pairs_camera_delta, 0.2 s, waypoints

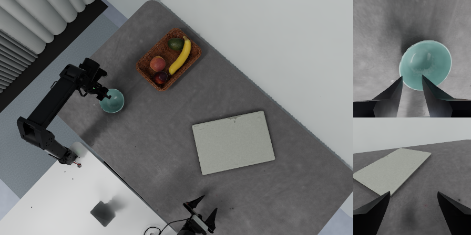R 141 379 1055, 65 -65 39, 70 72 3, 77. L -345 -109 1116, 15 20 97, 83 50 -23, 29. Camera 1199, 0 -12 -99

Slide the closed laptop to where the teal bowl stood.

R: position x=+53 y=-34 z=-2 rotation rx=+1.9 ry=+0.1 rz=+0.5 grip=-13 | L: position x=+54 y=+15 z=-21 rotation rx=+2.5 ry=+4.6 rz=+5.4 grip=-5
